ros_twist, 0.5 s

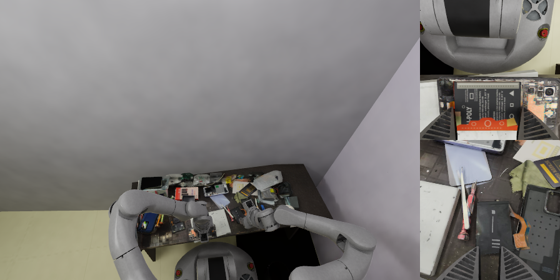R 444 -165 61, 39 16 -91, 37 -93 -1, 23. L 409 60 38, 15 -3 -99, -6 100 -4, 79. Camera -53 56 1289, 67 -5 -74, -7 -100 0

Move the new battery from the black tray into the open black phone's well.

right_twist: {linear: {x: 0.003, y: 0.002, z: 0.004}, angular: {x: 0.01, y: -0.01, z: 0.00}}
right_gripper: {position: 0.022}
left_twist: {linear: {x: 0.001, y: 0.001, z: 0.000}, angular: {x: 0.00, y: 0.00, z: 0.00}}
left_gripper: {position: 0.074}
